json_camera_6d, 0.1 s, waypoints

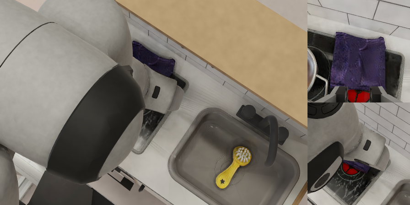R -36 -35 1018, 10 1 99, 94 33 -10, 26. Camera 1107, 0 -21 -98
{"arm": {"position": [-0.036, -0.035, 1.018], "rotation": [0.325, -0.946, -0.022, 0.940, 0.325, -0.102], "gripper": 0.026}}

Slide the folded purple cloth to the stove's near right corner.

{"arm": {"position": [-0.019, -0.030, 1.018], "rotation": [0.367, -0.930, -0.029, 0.926, 0.368, -0.082], "gripper": 0.028}}
